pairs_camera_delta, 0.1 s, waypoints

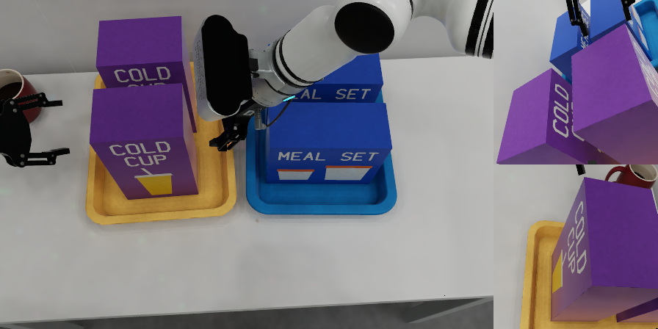R -42 -66 641, -45 19 87, -7 -98 18, 62. L -273 -52 640, 64 -18 74, 8 98 18, 62. Camera 772, 0 -42 -91

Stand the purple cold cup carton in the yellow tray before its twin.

R: position x=+21 y=+7 z=-48 rotation rx=+0.8 ry=-2.2 rz=+0.5 grip=+1 | L: position x=-17 y=+16 z=-50 rotation rx=+0.4 ry=+1.0 rz=+0.8 grip=+1
